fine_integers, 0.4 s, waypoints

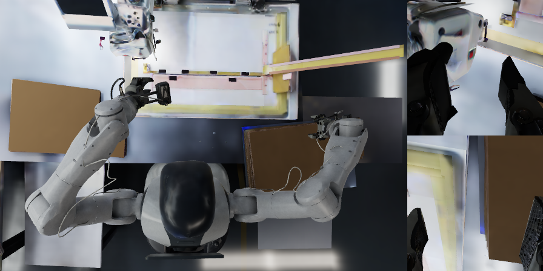R 315 -559 156, 14 15 -98, -98 -9 -16, 73. L 438 137 425, 55 -25 -80, -84 -10 -54, 32. Camera 268 -19 1421, 0 -4 -100, 1 -100 4
31472,-55918,15607,-21761,19656,-68,7331,43785,13693,42456,-20050,19455,-8791,3185

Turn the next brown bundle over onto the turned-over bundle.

29772,-54286,23877,-21489,19224,-1162,12035,43805,13691,42419,-20051,19459,-8792,3244
